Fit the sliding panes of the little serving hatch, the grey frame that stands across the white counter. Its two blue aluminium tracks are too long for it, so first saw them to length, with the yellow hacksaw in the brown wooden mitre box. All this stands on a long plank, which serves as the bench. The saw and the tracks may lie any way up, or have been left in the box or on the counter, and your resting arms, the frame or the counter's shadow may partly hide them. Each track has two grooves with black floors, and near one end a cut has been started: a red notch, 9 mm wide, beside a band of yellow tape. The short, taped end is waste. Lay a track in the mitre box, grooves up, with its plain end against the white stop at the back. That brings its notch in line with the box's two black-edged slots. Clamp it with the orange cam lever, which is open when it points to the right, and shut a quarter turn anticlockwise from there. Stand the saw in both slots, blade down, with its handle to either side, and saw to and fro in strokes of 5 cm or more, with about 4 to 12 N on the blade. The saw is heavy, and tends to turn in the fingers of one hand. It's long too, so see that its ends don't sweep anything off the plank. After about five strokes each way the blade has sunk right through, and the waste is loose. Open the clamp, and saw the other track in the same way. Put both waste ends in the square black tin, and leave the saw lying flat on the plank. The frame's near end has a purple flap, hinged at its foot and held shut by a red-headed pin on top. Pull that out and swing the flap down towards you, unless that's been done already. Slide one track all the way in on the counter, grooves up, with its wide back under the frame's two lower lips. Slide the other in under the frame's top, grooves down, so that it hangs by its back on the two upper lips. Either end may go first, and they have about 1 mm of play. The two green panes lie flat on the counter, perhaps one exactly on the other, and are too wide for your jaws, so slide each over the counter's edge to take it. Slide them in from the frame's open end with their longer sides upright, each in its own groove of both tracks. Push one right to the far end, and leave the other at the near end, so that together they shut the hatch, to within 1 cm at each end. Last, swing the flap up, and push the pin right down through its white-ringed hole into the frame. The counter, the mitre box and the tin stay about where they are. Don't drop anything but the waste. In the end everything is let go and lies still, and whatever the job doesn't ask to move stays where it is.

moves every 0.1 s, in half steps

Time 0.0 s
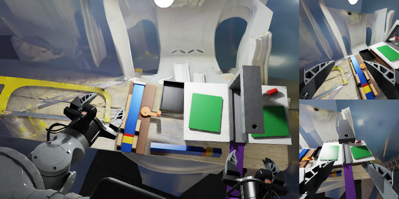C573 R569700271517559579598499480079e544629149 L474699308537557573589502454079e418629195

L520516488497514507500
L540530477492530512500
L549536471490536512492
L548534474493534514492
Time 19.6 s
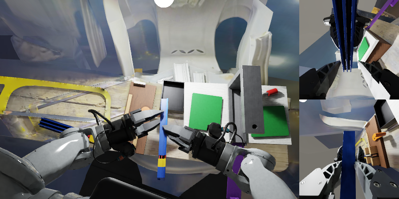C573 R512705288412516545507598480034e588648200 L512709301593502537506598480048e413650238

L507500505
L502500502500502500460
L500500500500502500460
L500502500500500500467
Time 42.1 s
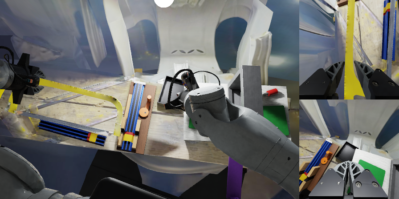C573 R528716317488590543597500526000e591638238 L416726332531592524481530407026e396634243

R504502499 L551466479526506488490
R504502499 L547470478522504489490
R504502499 L544472477523504491490
R502502498e506490509 L552466477529504490490
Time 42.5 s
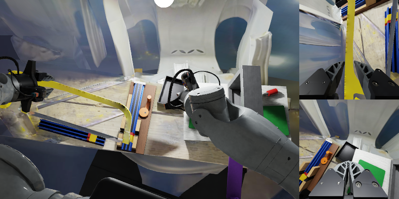C573 R528716317488590543597501526000e591638238 L427720328538584539480548415026e397633230

R502502498e506488509 L550472475523502491490
R504502501 L548472474523500491490
L552466475529500490490
L549474471523500491490
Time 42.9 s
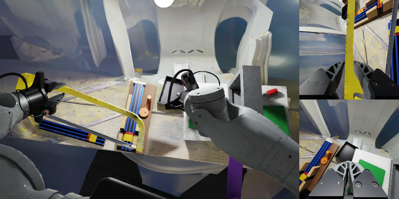C573 R528716317488590543597500526000e591637240 L437715322544573552483564425026e401632217

L549476471523500491490
L555470470529500490490
L549476470523498491490
L548478468523498491490
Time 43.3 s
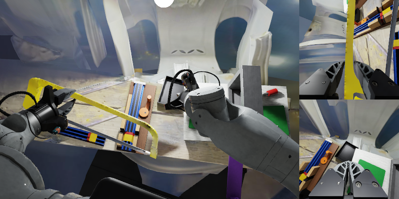C573 R528717317489590543597500526000e591637240 L447710316547560565488577437026e408631206

L555472468529496492490e531486453
L549480470521496492490
L548480468523496493490
L550472467531494494490
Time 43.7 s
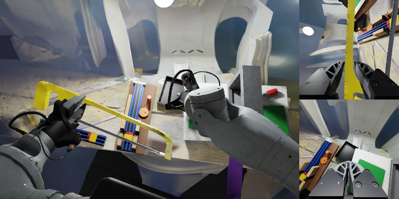C573 R528717317489590543597500526000e591637240 L456706311547544577493588454025e414629198

L543482469521496494490
L539484470522496496490
L545474470532492496490
L538484474519494494490
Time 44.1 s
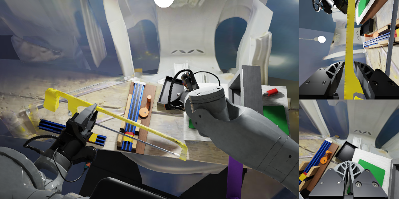C573 R528717317489590543597500526000e591636240 L465702304545528585497595470025e422629193

Re504492507 L530488477518496496490
Re504492507 L529480480524494499490
L534486477522494496490
L522488487514496497490
